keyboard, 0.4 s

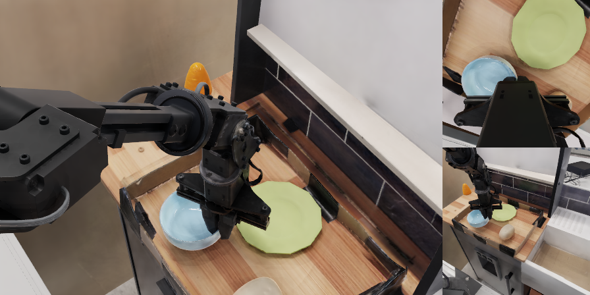R 1 560 358, 1 100 1, 90 0 -43, 4. Camera 604, 0 77 64, 100 0 0

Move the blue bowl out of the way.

> a3 f8 s4 x4
